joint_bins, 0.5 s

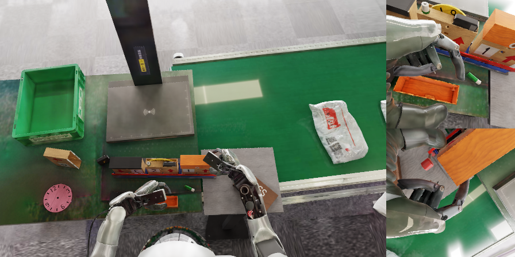R joints -24 -4 14 -89 26 24 23, 461 -117 155, 3 70 -71, 100 -3 1, 45, tips 23 107 121, 23 161 124, 2 108 56, -15 114 66, -36 110 60. L joints -9 3 -15 -101 -21 -46 12, 315 77 147, -32 -73 -60, -93 35 7, 34, tips 21 -112 124, 23 -156 127, 2 -109 60, -15 -115 69, -37 -114 64. Camera 73 -34 1300, 43 -1 -90, -3 -100 -1

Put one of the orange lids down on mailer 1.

129 129 126 130 130 129 125 0 128 128 128 128 128 128 128 128 128 128 128 128 128 128 128 128 128 128 128 128 128 128 103 128 128 128 128 128 128 128 128 128 128 128 128 128 128 128
